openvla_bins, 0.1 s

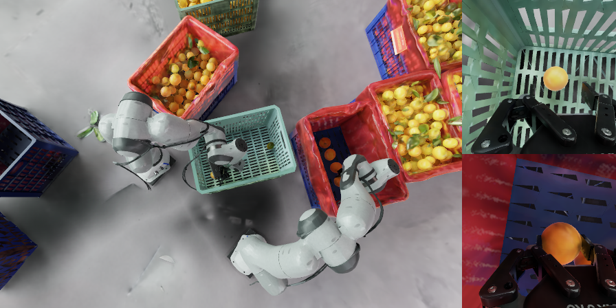R 608 153 1254, -21 30 93, -44 -88 18, 57. L -77 102 1282, -37 42 83, -36 -89 28, 70. Camera 1350, 0 -18 -98

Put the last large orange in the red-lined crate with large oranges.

127 130 133 128 128 128 53 127 129 133 128 128 128 206
